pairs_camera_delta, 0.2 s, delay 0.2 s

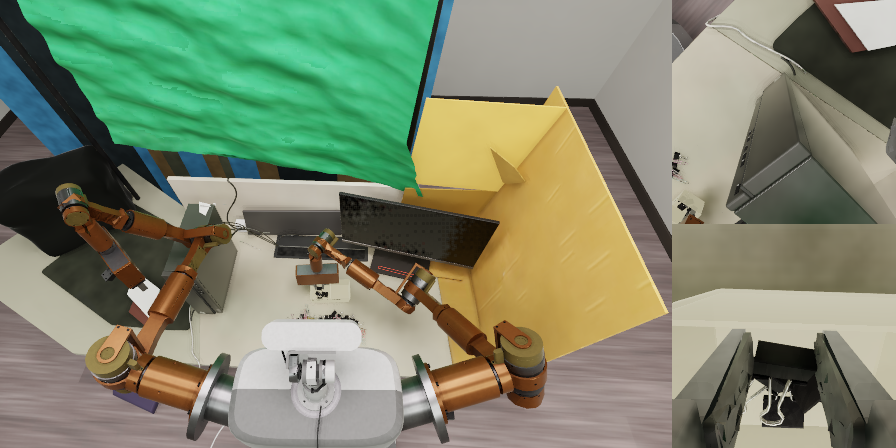R -66 247 1386, 2 56 83, 100 -5 1, 20. L -566 149 985, -2 59 81, -71 -58 40, 84. Camera 1318, -2 -56 -83

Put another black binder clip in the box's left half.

R: position x=+0 y=+2 z=+4 rotation rx=+0.3 ry=+0.0 rz=-0.2 grip=+15 | L: rotation rx=-0.1 ry=+0.0 rz=+0.0 grip=-1
